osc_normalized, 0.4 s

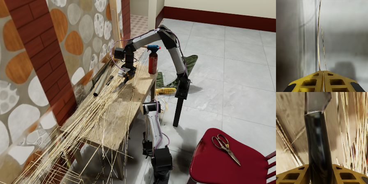R 384 -246 473, 4 16 -99, 98 -18 1, 23. L 109 60 116, 0 -36 -93, -100 -2 1, 0. Camera -30 757 1324, 24 -70 -67, -95 -32 0

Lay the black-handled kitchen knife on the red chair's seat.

[-0.303, 0.028, 0.154, -0.010, 0.037, 0.011, 1.00, 0.008, -0.013, -0.090, -0.007, -0.005, 0.006, 0.49]
